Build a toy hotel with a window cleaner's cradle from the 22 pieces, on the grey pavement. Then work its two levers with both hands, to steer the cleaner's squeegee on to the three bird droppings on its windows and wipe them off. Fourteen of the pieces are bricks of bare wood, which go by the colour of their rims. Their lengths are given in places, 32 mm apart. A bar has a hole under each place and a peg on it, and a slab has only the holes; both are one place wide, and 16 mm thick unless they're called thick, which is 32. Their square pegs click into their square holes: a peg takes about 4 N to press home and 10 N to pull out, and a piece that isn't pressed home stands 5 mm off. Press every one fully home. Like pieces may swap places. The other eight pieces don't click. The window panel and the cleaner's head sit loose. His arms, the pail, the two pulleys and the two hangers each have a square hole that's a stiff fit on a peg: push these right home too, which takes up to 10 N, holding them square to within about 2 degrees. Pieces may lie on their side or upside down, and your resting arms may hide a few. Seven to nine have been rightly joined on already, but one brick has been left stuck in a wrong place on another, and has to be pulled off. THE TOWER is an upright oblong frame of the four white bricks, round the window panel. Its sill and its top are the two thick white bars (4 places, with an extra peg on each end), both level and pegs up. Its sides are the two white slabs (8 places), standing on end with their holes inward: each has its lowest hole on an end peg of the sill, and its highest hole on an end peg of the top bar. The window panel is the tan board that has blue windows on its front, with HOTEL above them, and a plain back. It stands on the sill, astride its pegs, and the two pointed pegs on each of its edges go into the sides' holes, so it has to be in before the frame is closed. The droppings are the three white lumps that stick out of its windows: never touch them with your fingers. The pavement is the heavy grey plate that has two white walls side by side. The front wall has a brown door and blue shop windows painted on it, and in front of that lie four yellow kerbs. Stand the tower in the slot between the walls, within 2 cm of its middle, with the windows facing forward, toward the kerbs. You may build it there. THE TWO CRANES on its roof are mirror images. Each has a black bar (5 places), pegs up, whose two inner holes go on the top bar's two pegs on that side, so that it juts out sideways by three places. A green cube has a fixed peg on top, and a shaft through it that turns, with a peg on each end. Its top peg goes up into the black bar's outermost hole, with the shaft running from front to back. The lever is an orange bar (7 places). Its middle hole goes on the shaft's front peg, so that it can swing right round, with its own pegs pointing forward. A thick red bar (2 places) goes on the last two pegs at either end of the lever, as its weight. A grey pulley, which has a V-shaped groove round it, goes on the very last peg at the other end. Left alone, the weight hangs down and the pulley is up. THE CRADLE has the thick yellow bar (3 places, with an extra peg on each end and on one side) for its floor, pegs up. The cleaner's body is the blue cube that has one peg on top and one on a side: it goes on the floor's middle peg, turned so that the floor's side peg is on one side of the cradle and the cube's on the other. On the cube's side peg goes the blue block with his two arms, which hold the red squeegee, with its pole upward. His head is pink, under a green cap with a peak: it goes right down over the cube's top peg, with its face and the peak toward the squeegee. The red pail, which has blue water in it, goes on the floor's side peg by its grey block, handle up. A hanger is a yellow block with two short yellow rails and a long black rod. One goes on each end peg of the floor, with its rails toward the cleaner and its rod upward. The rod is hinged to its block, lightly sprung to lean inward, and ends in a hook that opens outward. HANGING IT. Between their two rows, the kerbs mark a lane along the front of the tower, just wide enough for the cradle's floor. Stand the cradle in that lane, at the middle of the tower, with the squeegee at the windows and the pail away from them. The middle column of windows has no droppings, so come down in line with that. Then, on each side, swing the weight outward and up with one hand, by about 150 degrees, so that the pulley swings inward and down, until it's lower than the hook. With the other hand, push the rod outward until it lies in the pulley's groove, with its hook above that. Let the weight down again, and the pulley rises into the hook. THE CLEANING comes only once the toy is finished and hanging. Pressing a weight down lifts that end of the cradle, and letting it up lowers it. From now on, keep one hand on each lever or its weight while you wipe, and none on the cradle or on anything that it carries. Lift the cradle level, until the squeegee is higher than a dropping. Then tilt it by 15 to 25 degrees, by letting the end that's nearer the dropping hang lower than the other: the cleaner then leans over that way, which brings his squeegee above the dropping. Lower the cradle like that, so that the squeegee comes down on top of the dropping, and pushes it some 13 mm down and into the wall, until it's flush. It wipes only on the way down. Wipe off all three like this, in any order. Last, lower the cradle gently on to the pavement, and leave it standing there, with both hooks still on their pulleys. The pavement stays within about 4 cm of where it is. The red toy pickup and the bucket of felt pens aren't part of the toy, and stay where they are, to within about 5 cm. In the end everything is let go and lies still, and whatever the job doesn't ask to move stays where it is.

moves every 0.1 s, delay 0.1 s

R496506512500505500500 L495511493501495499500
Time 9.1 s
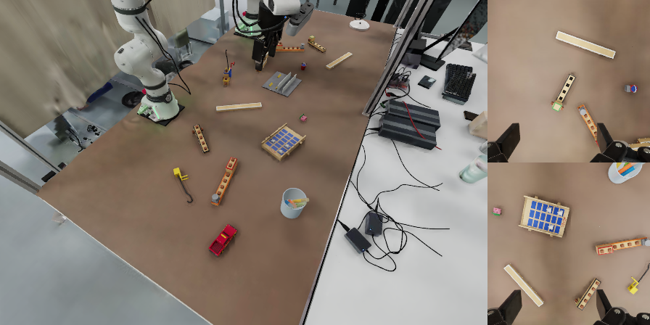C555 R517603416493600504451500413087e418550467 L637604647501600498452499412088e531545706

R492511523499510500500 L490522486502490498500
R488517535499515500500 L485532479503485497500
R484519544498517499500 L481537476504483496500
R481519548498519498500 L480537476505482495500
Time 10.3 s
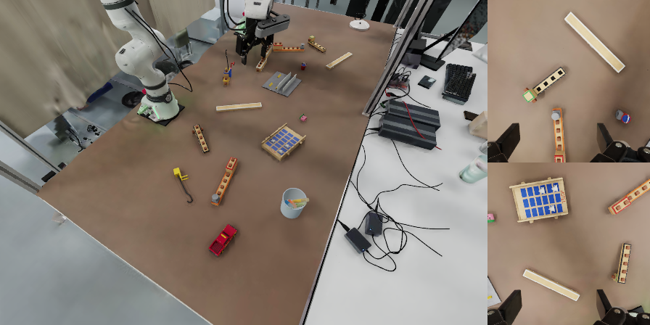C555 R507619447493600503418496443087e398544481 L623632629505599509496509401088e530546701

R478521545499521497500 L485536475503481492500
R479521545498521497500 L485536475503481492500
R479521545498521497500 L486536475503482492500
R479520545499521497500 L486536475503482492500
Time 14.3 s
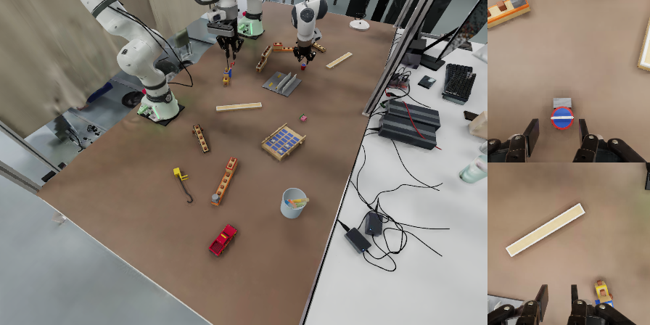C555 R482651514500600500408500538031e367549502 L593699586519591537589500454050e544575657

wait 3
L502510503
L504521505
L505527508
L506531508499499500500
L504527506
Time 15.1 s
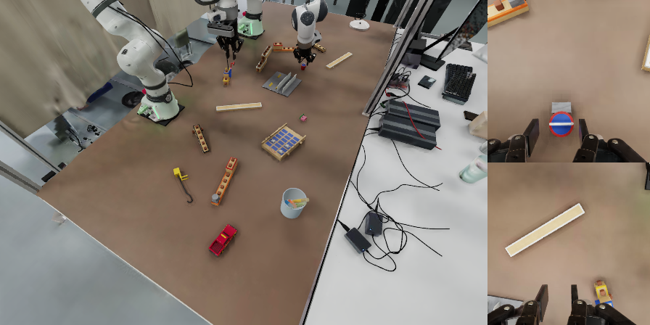C555 R482651514500600500408500538031e367549502 L594704589519590539589501454050e545577656

L503520505
L502512503
L501506501
L500502500
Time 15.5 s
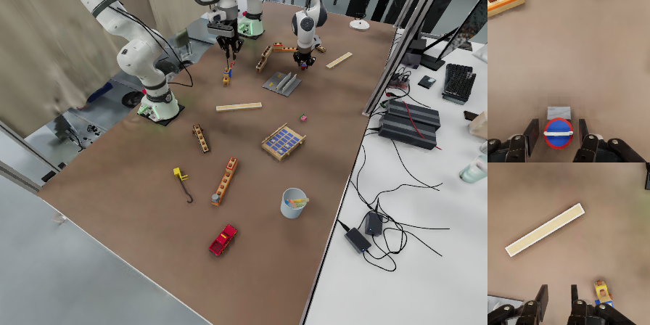C555 R482651514500600500408500538031e367549502 L595709590519590540589501455050e546579655

hold
L499502500498501500460
L499502500498501500460
L499502501498500500460
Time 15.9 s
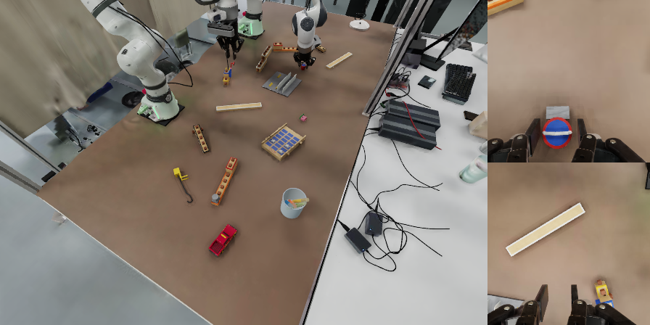C555 R482651514500600500408500538031e367549502 L595709589519590539589501455041e546579655

L499501503499500500464
L499501503499500500468
L499501503499500500468
L499501503500500501468
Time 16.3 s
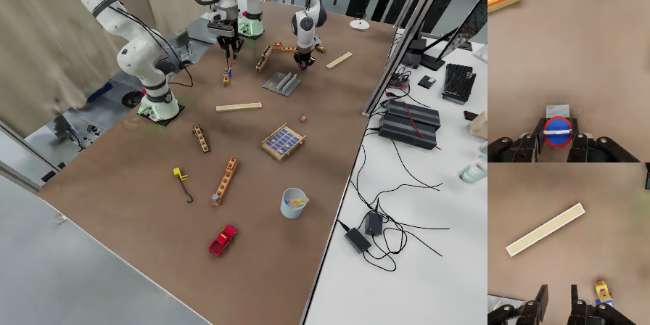C555 R482651514500600500408500538031e367549502 L596709589520590538589500454032e546578655

L499501503
L499501502
L499501502
L499501502
L499501502
L498501502
L498493501
L498484501
L496475502
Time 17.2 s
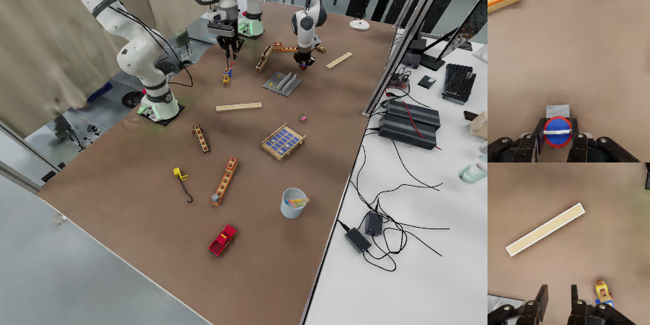C555 R482651514500600500408500538031e367549502 L596709590520590538589500455032e546577656

L494465502
L487454504
L480447506
L477448508
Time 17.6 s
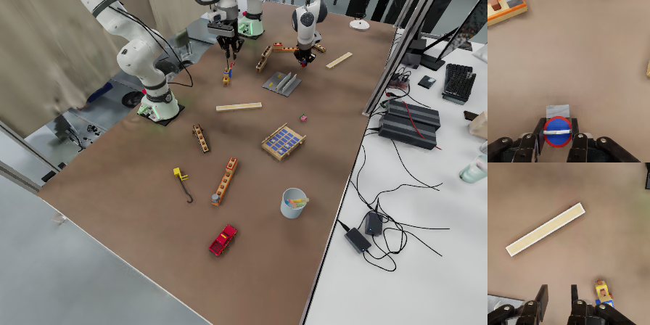C555 R482651514500600500408500538031e367549502 L595703591520590538589499455032e545574658

L476452509
L482465507
L487477504
L491487501
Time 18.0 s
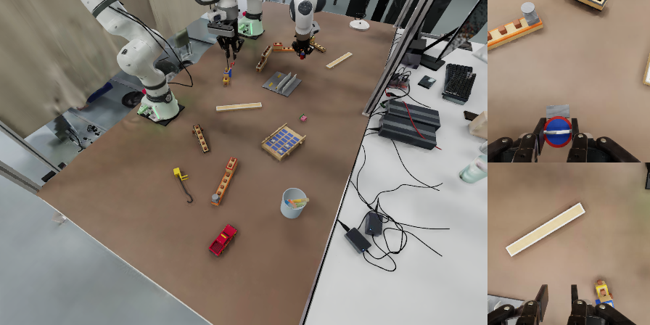C555 R482651514500600500408500538031e367549502 L590691593520590538589499455032e541567663

L493491499
L495493498
L497494497
L499495497
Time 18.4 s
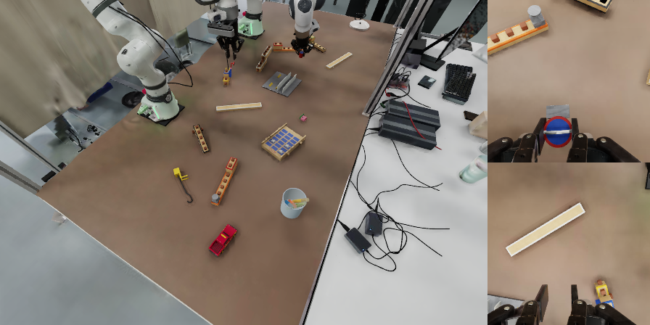C555 R482651514500600500408500538031e367549502 L589690594519590538589500455032e540566664

L501497498
L502499499
L503500499
L503501499
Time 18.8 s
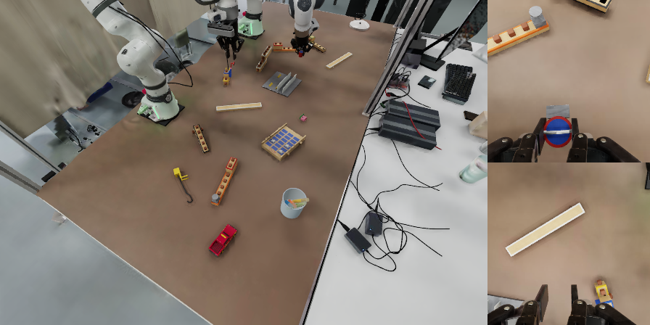C555 R482651514500600500408500538031e367549502 L588689593519591538589501454032e540565664

L502501499
L501501498
L500501498
L500501498
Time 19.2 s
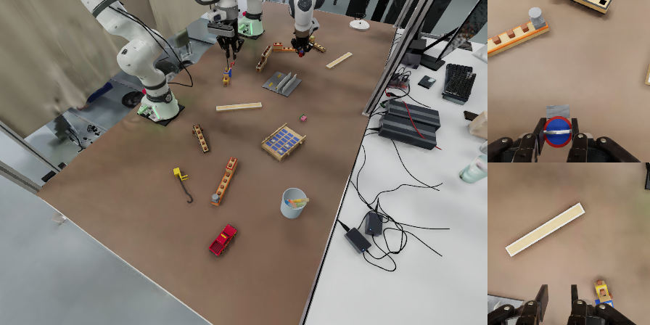C555 R482651514500600500408500538031e367548502 L589689593519591538589500454032e540565664

L501501498
L501501498
L501501498
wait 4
R501506504502493502500 L504497507
R502512509505487504500 L508492515
R502517514508483505500 L514485526
R503520518510482506500 L517478537
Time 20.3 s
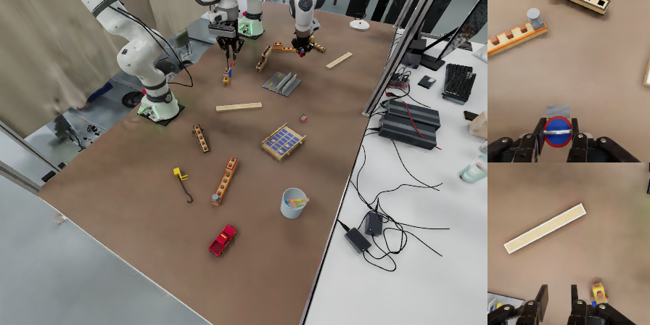C555 R482653514497600501404497529031e370548501 L591688595519590539589500455032e540564665

R504518518510484505500 L515476539
R505518521511484505500 L514474544
R505519523512484505500 L513473546
R505517522511485505500 L510477542
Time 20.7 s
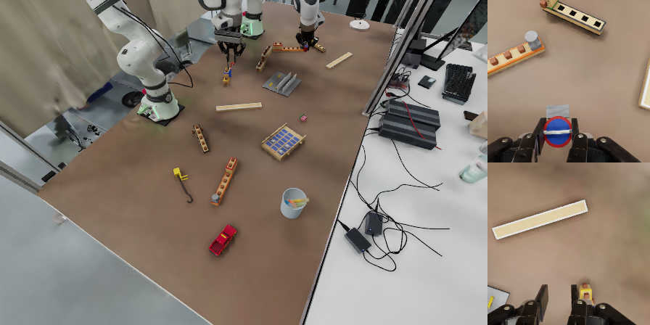C555 R482657516491599506401490513031e376546499 L596683602519590539589501455032e540561670

R505520524512483505500 L509479540
R506522526513481506500 L508482536
R506525528514479506500 L503488527
R506527529515478507500 L500493519
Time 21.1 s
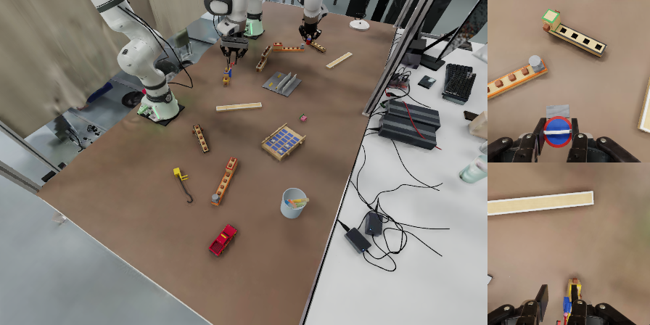C555 R483663521483598513402484490031e387544495 L601677613518590540590502456032e538556676

R506528529515478507500 L497496512498502499490
R505529529515478507500 L496499508498502499490
R505529530514478508500 L497499506498502499490
R504529530514477508500 L498499506
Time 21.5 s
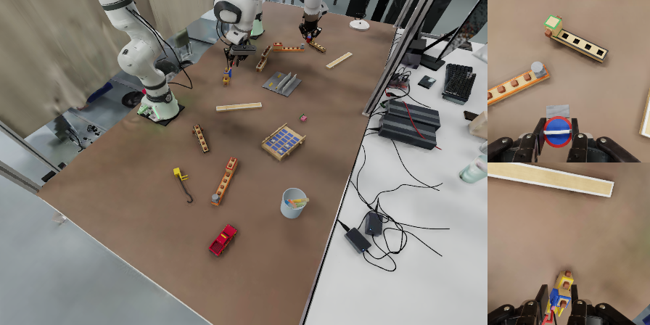C555 R484670527473594520408481465031e401545491 L600677614518590539589502455032e537555679

R504530530513477508500 L499498505
R504531528513476508500 L501498503
R503532526512476508500 L501499501
R503533525511476508500 L502500500
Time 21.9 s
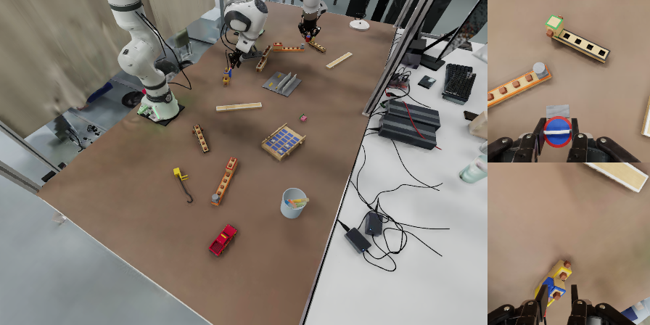C555 R484677535461589525421482442031e416549487 L600676616518591538589501455032e536554680

R503534525511475507500 L502501499
R503535526510475507500 L501501499
R503536527510475507500 L501501498
R503536528510475507500 L501501498
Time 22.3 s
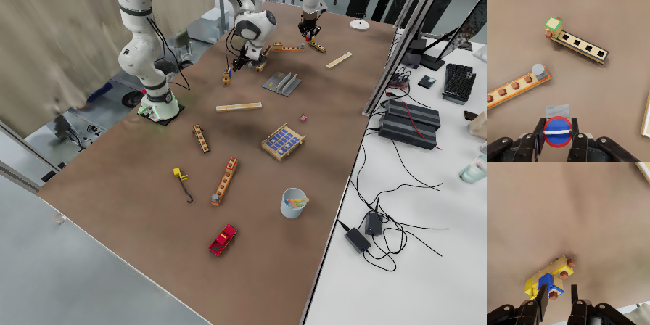C555 R485684540451584525436485424031e430555485 L600676616519590538589501454032e536553681

R503537528510475508500 L501501499
R502537528510475508500 L501501499
R502530521506482506500
R501529520505484505500
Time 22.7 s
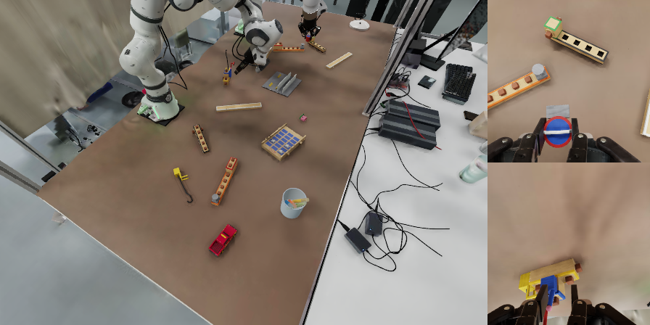C555 R486692546441578521457491410031e444565484 L600676616519590538589501454032e536553681

R500526518504485504500 L501501499
R500524517504485504500 L501501499
R499520515502488503500
R498519513501489503500
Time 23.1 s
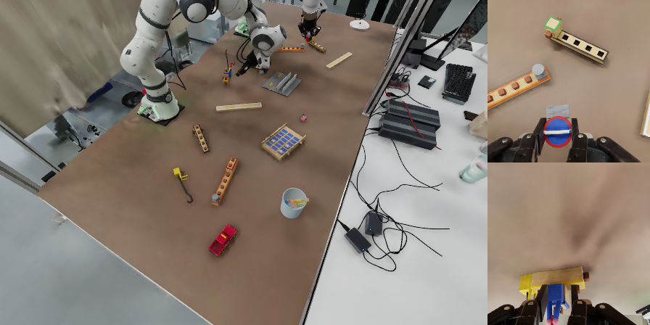C555 R487697550435574517470496405031e452573485 L600676616519590538589501454032e536553681

R497518511501490503500 L501501498
R497517510501491502500 L501500498
R496518510500491502500 L501500498
R496518510500491502500
